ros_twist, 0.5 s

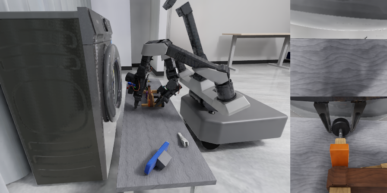R 258 85 328, 70 -11 -70, -8 -99 8, 19. L 391 74 324, 24 -10 -97, -8 -99 9, 33. Camera 451 1023 770, -12 -92 -37, -99 13 -1

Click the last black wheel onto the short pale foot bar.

right_twist: {linear: {x: 0.000, y: -0.003, z: -0.002}, angular: {x: -0.01, y: 0.01, z: 0.00}}
right_gripper: {position: 0.000}
left_twist: {linear: {x: -0.010, y: 0.001, z: -0.001}, angular: {x: 0.00, y: 0.00, z: 0.00}}
left_gripper: {position: 0.000}
